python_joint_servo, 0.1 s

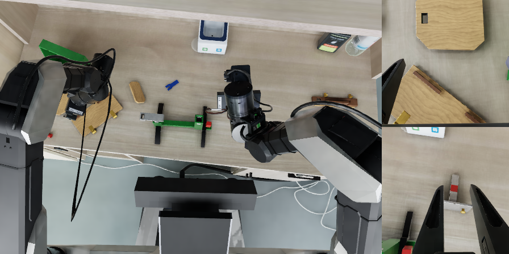R joints 39 120 -53 -43 -37 8, 430 -117 153, 80 -2 -60, 4 -100 8, 26. L joints -12 136 -87 27 46 -92, 417 369 55, 13 67 -73, 98 -18 0, 105. Camera 152 -2 830, 23 0 -97, 2 -100 0
right.servo_j([0.682, 2.092, -0.929, -0.746, -0.651, 0.145])
right.gripper.move(0.026)
left.servo_j([-0.208, 2.371, -1.521, 0.466, 0.797, -1.605])
left.gripper.move(0.105)

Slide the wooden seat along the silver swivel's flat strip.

right.servo_j([0.673, 2.087, -0.927, -0.745, -0.648, 0.144])
right.gripper.move(0.027)
left.servo_j([-0.190, 2.387, -1.515, 0.439, 0.818, -1.593])
left.gripper.move(0.106)
